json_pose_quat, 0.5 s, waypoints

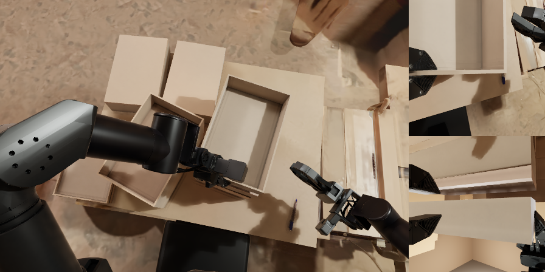R 415 -237 247, 51 86 0, 0 0 100, 31. L 322 -3 285, -7 -45 -89, -99 17 -1, 6. Camera 215 49 1096, 28 5 -96, 18 -98 0
{"right": {"position": [0.415, -0.237, 0.247], "rotation": [0.186, 0.185, 0.681, 0.684], "gripper": 0.031}, "left": {"position": [0.322, -0.003, 0.285], "rotation": [0.178, 0.626, -0.743, 0.154], "gripper": 0.006}}

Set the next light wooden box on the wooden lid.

{"left": {"position": [0.323, -0.014, 0.269], "rotation": [0.182, 0.635, -0.734, 0.158], "gripper": 0.000}}
